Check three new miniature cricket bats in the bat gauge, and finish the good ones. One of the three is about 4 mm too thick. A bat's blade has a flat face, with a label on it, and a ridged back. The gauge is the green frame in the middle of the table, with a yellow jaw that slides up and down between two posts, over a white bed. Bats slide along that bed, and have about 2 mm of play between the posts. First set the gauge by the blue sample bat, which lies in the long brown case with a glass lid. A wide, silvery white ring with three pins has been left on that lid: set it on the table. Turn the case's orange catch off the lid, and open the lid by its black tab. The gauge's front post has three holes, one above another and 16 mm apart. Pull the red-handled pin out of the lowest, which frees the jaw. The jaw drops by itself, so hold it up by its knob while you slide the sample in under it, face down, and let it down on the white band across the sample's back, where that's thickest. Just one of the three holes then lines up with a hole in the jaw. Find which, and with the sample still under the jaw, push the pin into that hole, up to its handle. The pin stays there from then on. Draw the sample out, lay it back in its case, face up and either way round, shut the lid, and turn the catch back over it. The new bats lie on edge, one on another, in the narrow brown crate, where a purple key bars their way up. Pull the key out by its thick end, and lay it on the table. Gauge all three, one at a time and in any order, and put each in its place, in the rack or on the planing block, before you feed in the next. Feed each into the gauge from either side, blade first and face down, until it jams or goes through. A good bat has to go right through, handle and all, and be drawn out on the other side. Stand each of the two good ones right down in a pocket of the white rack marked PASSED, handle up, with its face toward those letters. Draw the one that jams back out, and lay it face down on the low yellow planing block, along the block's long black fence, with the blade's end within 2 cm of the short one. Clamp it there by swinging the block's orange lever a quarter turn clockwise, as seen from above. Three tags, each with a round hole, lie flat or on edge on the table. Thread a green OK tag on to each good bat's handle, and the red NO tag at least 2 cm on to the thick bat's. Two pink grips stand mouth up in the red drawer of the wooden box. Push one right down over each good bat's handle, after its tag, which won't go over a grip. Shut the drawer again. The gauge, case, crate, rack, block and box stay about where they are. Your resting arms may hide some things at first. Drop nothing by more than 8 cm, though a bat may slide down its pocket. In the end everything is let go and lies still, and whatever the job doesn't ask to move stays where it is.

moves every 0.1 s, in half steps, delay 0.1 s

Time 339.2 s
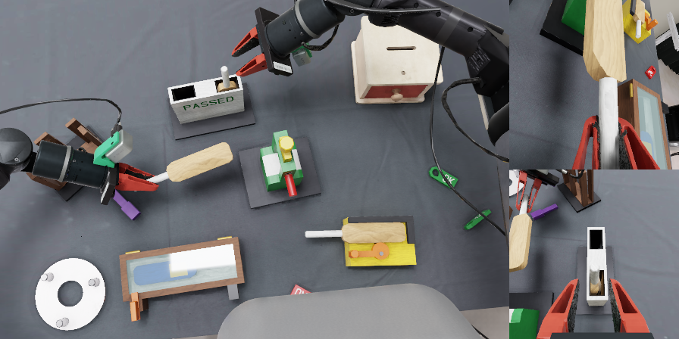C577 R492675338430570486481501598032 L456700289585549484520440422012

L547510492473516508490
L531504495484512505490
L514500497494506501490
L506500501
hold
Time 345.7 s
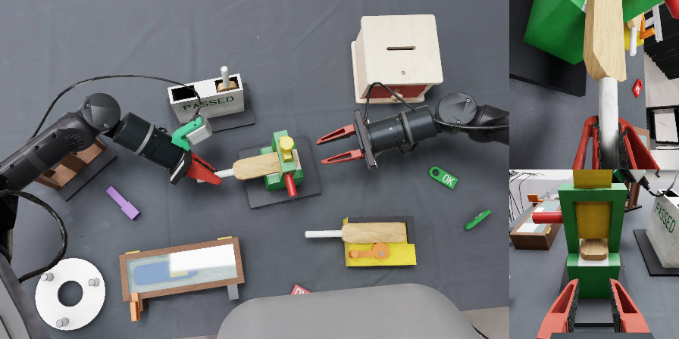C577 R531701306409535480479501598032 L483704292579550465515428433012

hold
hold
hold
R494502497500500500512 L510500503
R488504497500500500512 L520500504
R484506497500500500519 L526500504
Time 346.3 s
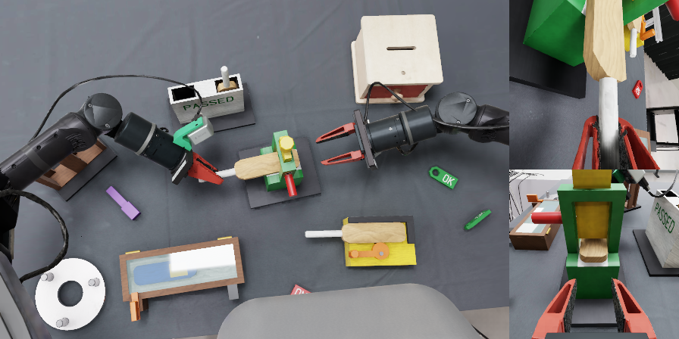C577 R531701306408535480479501598040 L485704293579550465515428433012

R482506496500498500513 L526500506
R476510494498498500507 L522500504
R473512491 L518498504
R469514489 L516498503
R477512492 L510498501
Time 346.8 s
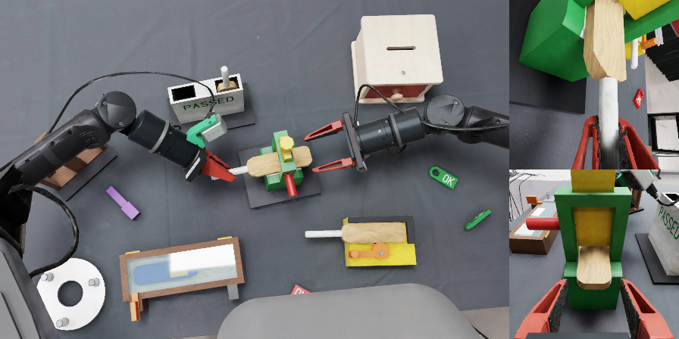C577 R525702305408534479478501598056 L490704294579550465515428432012

R488508495 L514498503500500498490
R496504498 L520498504
L526498504
L526498506
R500504500500500500460 L514498503
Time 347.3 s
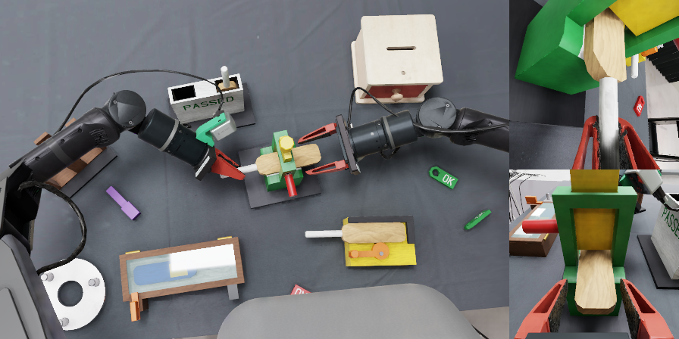C577 R523702304408534479478501597056 L495704295580549466515428432012

R500504500500500500460 L506498501
R500504500500500500460
R500502498500500500464
R500502498500500500464
R500502498500500500464
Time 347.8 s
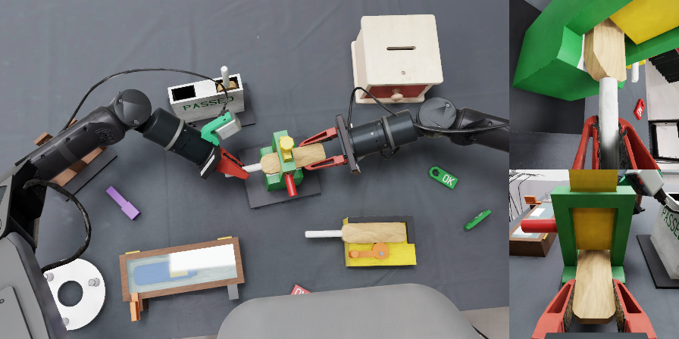C577 R523702304408534479478501598038 L496704295580549465515428432012

L498500500500500500521
L498500500500500500521
L498500500500500500516
hold
hold
hold
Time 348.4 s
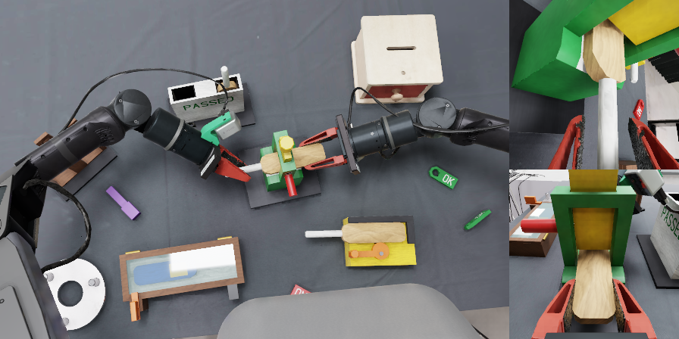C577 R523703304408534479478501598038 L497704295580549465515428433031

hold
R510502503
R518502504
R522500506
R528498507
R531498509
R533498511
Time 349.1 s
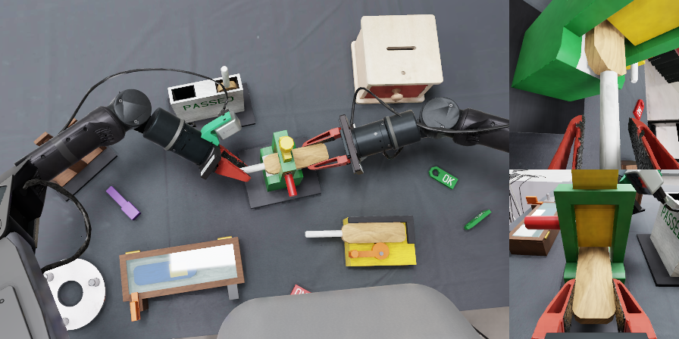C577 R525703304408533479478501598038 L497704295580549465515428433031

R531498511
R531496511
R533496511
R533496511
R533496513
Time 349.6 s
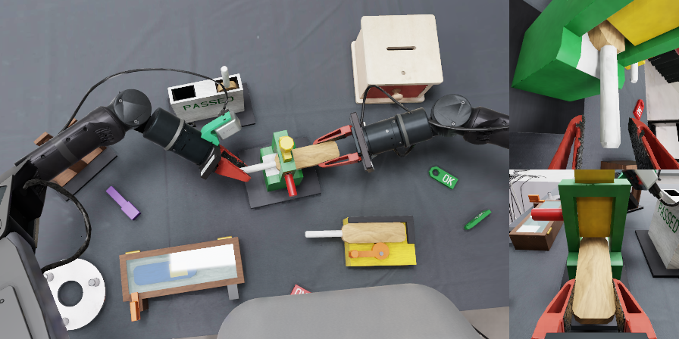C577 R530703305408533479478501598038 L497704295580549465515428433031

R533496513
R535496513
R539496518
R540494520
R540494520
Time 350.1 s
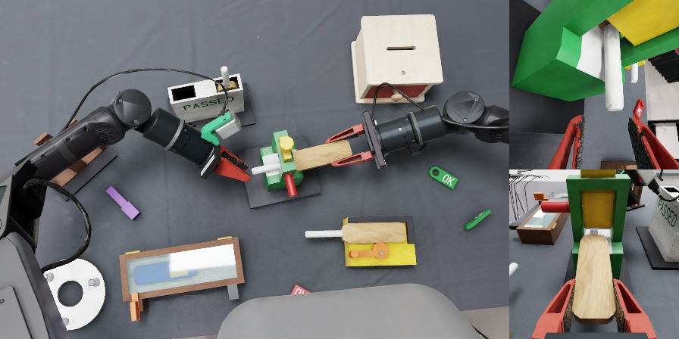C577 R536703306408533477477502597038 L497704295580549465515428433031

R540494520
R540494520
R531492517
R528492519
R530492519
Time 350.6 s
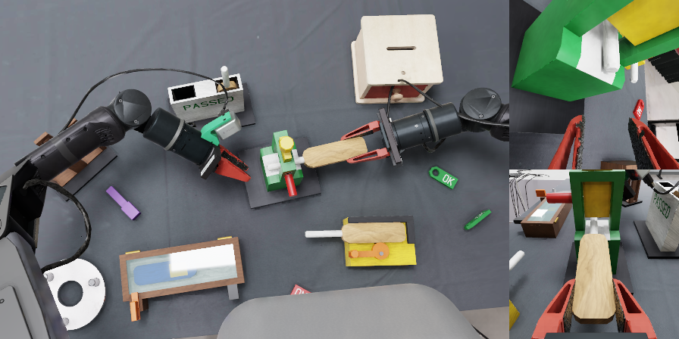C577 R543703307408533478477502597038 L497704295580549465515428433031

R533492517
R531492517
R527492517
R525492516
R523492516
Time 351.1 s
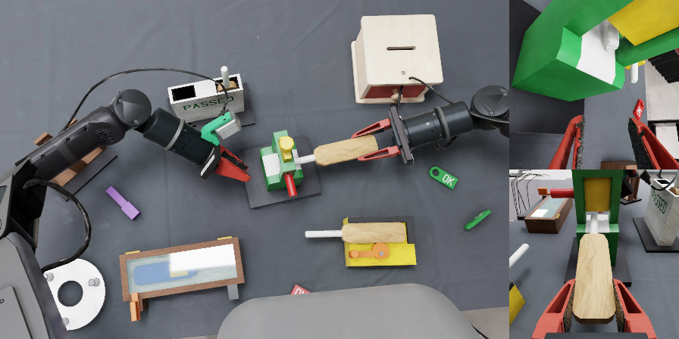C577 R549703308408533478477503597038 L497704295580549465515428433031

R523492514
R521492514
R521492514
R519492514
R515492513
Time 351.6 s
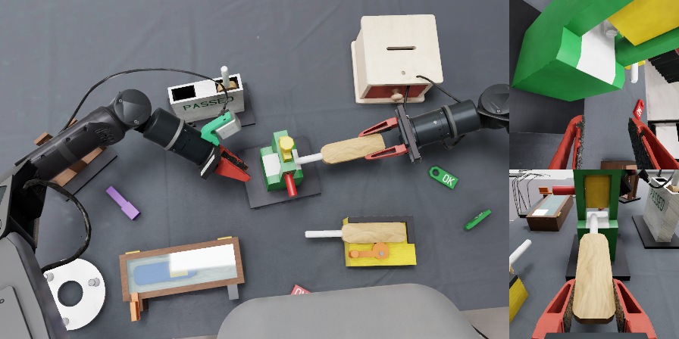C577 R552703309408533478477503597038 L497704295580549465515428433031

R513490513
R513490513
R515488513
R513488513
R513486513
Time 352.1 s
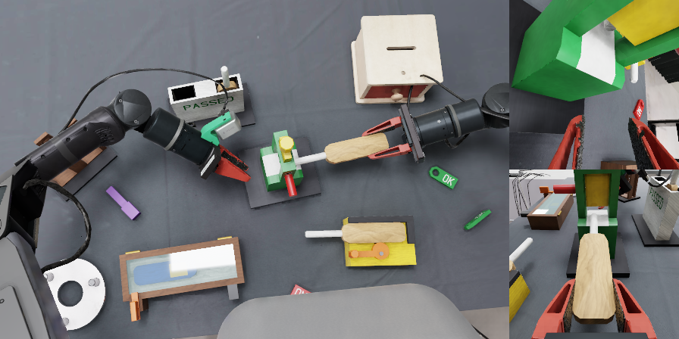C577 R554703309408533478477503597038 L497704295580549465515428433031

R511486511
R509484511
R509484511
R507484511
R507482511
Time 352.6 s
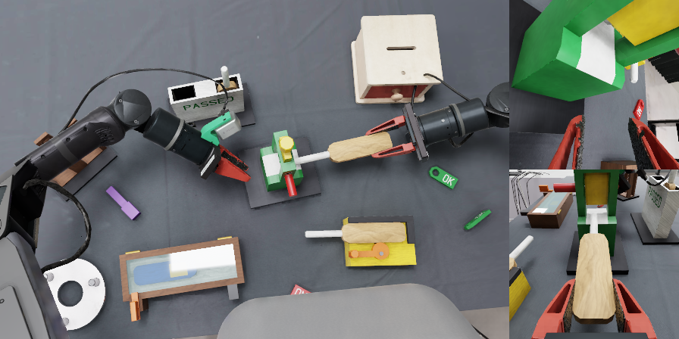C577 R555703310409534478478503597038 L497704295580549465515428433031

R507482511
R507482511
R505482511
R505480513
R505480513
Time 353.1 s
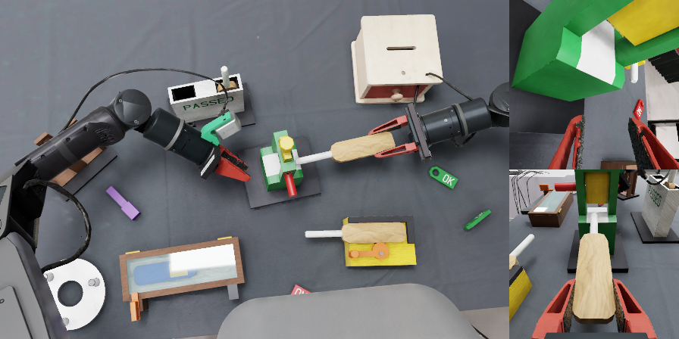C577 R556703310409534478478503597038 L497704295580549465515428433031

R503482510
R503482510
R501482510
R501482508
R499488506
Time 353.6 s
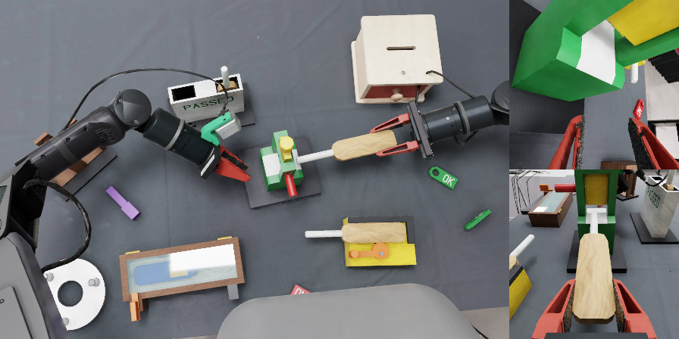C577 R557702311409535478478502597038 L497704295580549465515428433031

R502494504
R500496502
hold
hold
hold
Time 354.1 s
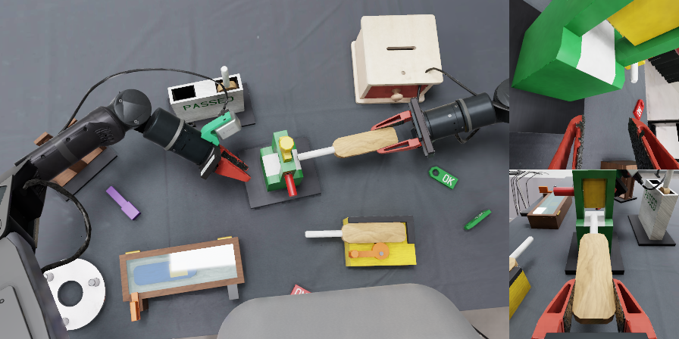C577 R557701311408534479478501598038 L497704295580549465515428433031

hold
R498488498493498505490
R496464496478494518490
R498442500469490527490
R496448504476492526490
R493474505489496513490
R496496502
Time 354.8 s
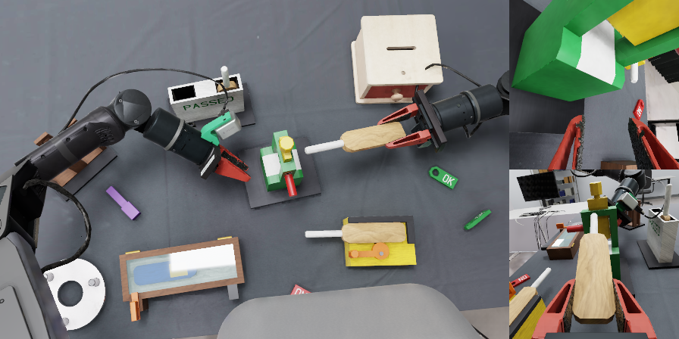C577 R558691311406515470472514595038 L497704295580549465515428433031

hold
hold
hold
R493496491496498504490
R482482474486494517490
R472462453475488532490
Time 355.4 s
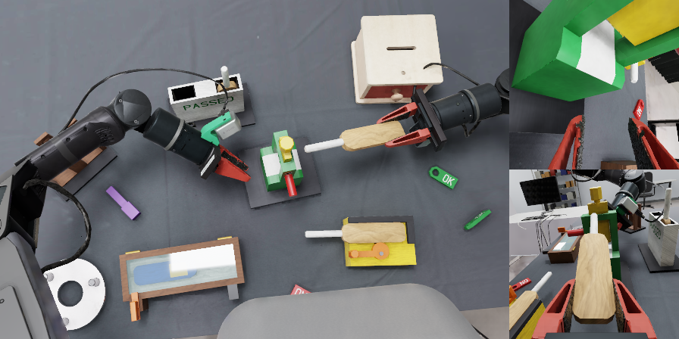C577 R557689311406511469471515594038 L497704295580549465515428433031

R467450441464484545490
R470442437459484552490
R479442450459486554490
R491446463461490551490
R498460478468494541490
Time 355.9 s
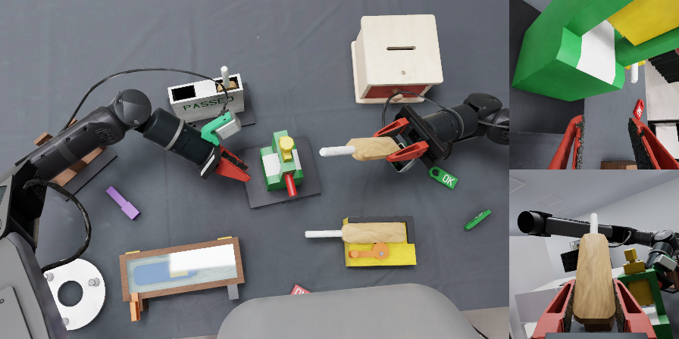C577 R552673300415462463452527584038 L497704295580549465515428433031

R501478486479496526490
R499496492491498511490
R499502494
R498502496
R500502496
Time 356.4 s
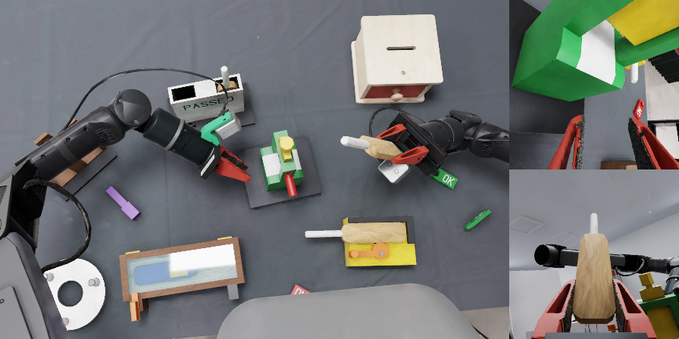C577 R552669298423445467446528579038 L497704295580549465515428433032

R500502496
R500502496
R500502496
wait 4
L501480508514506499500
L505428529551522497500
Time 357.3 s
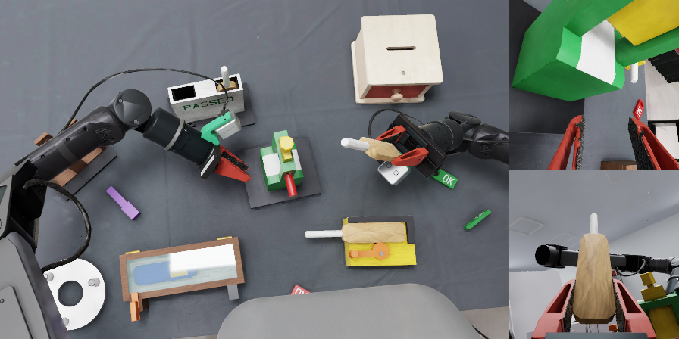C577 R552669298423445467446528579038 L497704295580549465514428432032

L514362549593538495500
L517318554615546495500
L512318539609546496500
L506368521577532497500
L499434510534512499500
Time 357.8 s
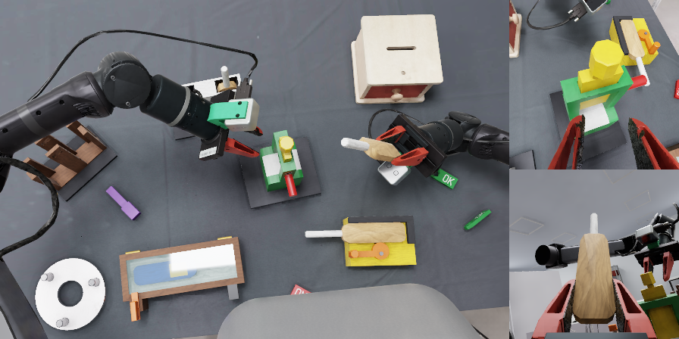C577 R552669298423445467446528579038 L501674302574565483482495402032

L496482504510502501500
L496498502
hold
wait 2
L516478499510508499500
L559428495535528495500
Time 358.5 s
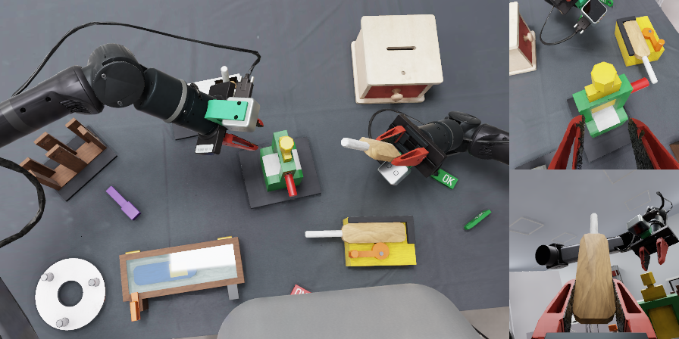C577 R552669298423445467446528579038 L501668303573567487479505402032

L606372482565550494500
L637344456579566495500
L630356440575566497500
L589402448552546501500
L543456470524520502500
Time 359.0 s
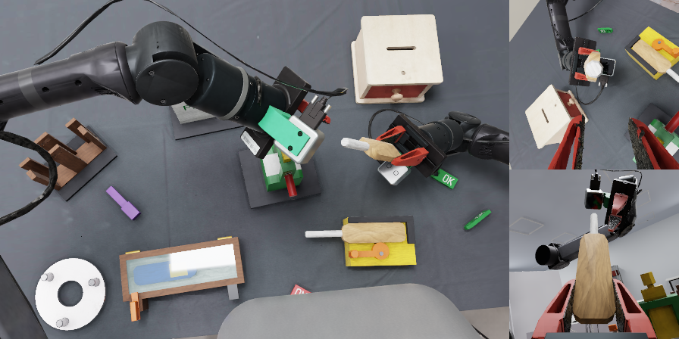C577 R552669298423445467446528579038 L524642296572569492445550434032

L515488491508506501500
hold
hold
hold
L504506500
L506512499498498502500
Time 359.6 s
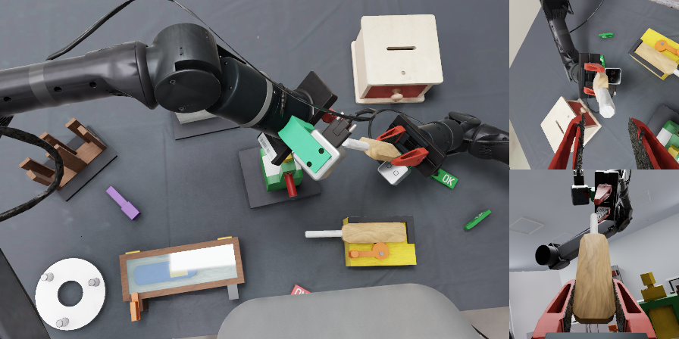C577 R552669298423445467446528579038 L527638294571570493441555441032

L508516499
L506512497
L509512495
L511512495
L513512493
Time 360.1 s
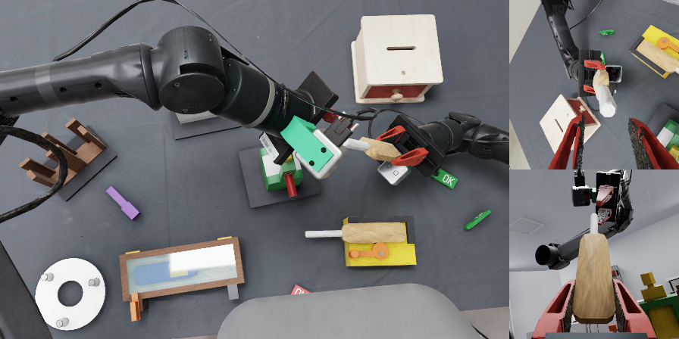C577 R552669298423445467446528579038 L528640295571570494441554440032

L513512493
L511510493
L511510495
L509510495
L509508495
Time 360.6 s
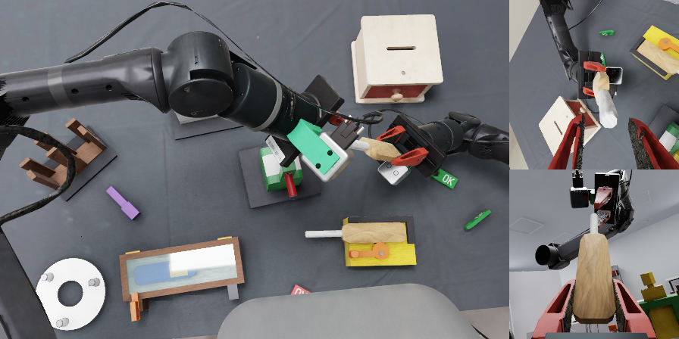C577 R552669298423445467446528579038 L530642294571570494441554440032

L509508495
L509508495
L507508495
L507508495
L507506495
